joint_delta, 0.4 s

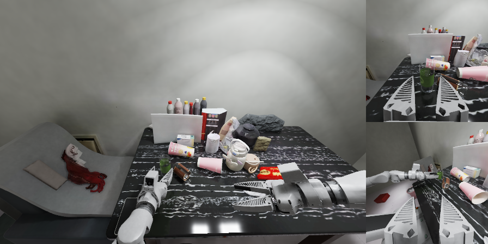R joints -98 -52 36 -126 39 -27 66, 309 -174 192, 23 85 -48, 89 -38 -25, 84. L joints 89 0 11 -127 6 19 3, 492 127 96, 93 -11 -34, -12 -99 -1, 82. Base. Camera 47 26 676, 84 0 -54, 0 -100 0

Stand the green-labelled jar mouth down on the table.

R500500500500500500500502 L417488497576500506500502 B500500500
